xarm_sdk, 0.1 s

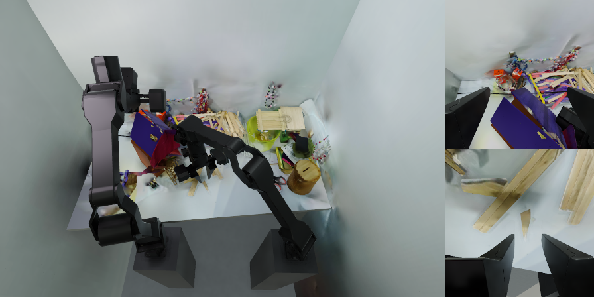R 237 84 47, -27 -14 -95, 46 -89 0, 30. L 351 270 339, 75 -2 -66, -1 -100 2, 86. Camera -178 23 863, 56 -1 -83, 1 -100 2
right.set_servo_cartesian([237.4, 84.0, 46.7, 180.0, 18.0, 27.6])
right.set_gripper_position(293)
left.set_servo_cartesian([350.8, 269.8, 338.9, 178.0, -48.7, 1.0])
left.set_gripper_position(850)

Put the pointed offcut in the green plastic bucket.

right.set_servo_cartesian([237.4, 84.0, 46.7, 180.0, 17.9, 27.6])
right.set_gripper_position(297)
left.set_servo_cartesian([350.7, 269.9, 338.8, 178.0, -48.7, 1.1])
